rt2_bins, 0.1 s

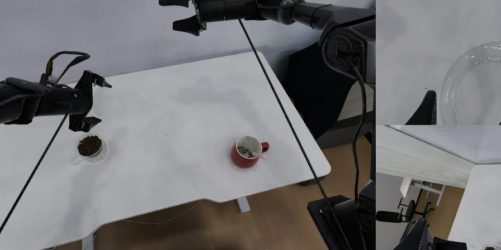R 538 -48 376, 32 93 -18, 33 -29 -90, 99. L 420 180 236, 50 -37 -78, 60 -50 62, 90. Camera 26 41 704, 49 -13 -86, -25 -97 0

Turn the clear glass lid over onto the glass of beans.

0 128 128 128 128 128 128 0 124 133 123 141 125 121 129
